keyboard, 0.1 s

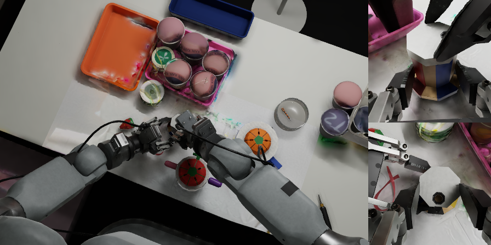R -10 1249 251, -35 83 44, 79 0 62, 48. L -19 1297 251, 75 53 41, 48 0 -88, 47. Camera 1317, 0 98 20, 100 0 0

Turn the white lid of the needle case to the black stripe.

R> x44 L> x44
